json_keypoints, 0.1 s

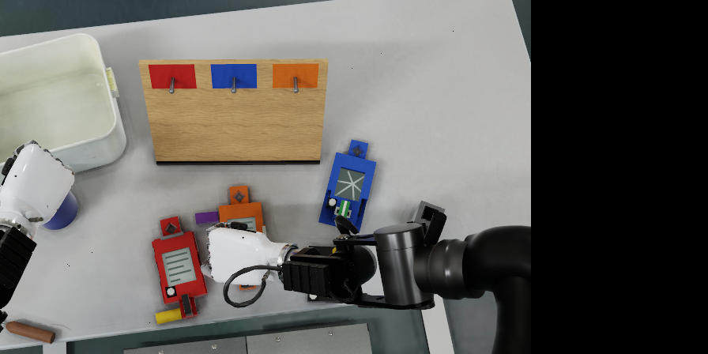R 357 21 39, 0 0 -100, -4 100 0, 85, tips -70 100 178, -71 200 186, -67 123 143, -86 121 132, -107 126 124. L 455 296 156, 25 19 -95, 80 -59 9, 17, tips 29 117 191, 33 172 200, 40 128 150, 61 130 141, 81 136 135. Camera 92 -1 1117, 35 -3 -94, -8 -100 0
{"right": {"points": [356.8, 20.2, 158.6, 359.6, -31.6, 38.4, 355.1, 72.9, 38.8], "thumb": [-70.0, 100.0, 178.3], "index": [-70.9, 200.0, 185.7], "middle": [-66.6, 123.1, 143.3], "ring": [-86.4, 121.3, 132.4], "little": [-107.1, 125.8, 123.9]}, "left": {"points": [425.1, 273.1, 269.5, 469.6, 285.2, 157.2, 439.9, 306.9, 153.8], "thumb": [29.4, 117.4, 190.6], "index": [33.4, 171.8, 199.6], "middle": [39.8, 128.2, 149.8], "ring": [60.6, 130.3, 141.0], "little": [81.5, 135.6, 134.7]}}

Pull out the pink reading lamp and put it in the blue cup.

{"right": {"points": [363.6, 11.3, 159.6, 364.3, -43.9, 40.0, 362.1, 65.0, 39.3], "thumb": [-69.9, 100.5, 178.3], "index": [-71.1, 199.2, 186.1]}, "left": {"points": [431.5, 273.9, 259.0, 477.9, 305.1, 152.3, 463.4, 318.9, 151.9], "thumb": [29.3, 117.4, 190.6], "index": [33.4, 171.6, 199.6]}}
